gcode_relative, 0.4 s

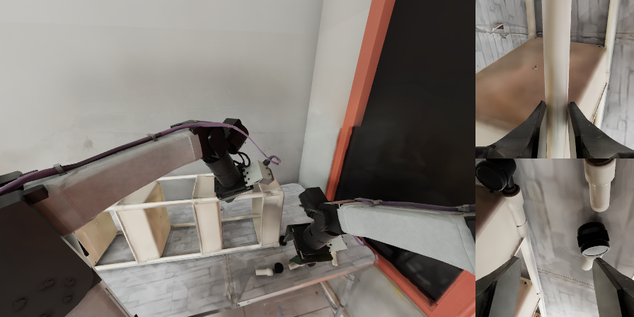R 279 -122 79, 35 14 -92, -91 -16 -37, 54. L 308 73 262, 43 -26 -86, -90 -18 -40, 15. Camera -83 10 557, 92 8 -39, 7 -100 -3

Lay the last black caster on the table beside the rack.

T1 G91 G1 X80.1 Y-6.1 Z-9.9 A-0.6 B11.7 C-0.6 S54.4
T2 G91 G1 X0.0 Y0.0 Z0.0 A0.0 B0.0 C0.0 S0.0
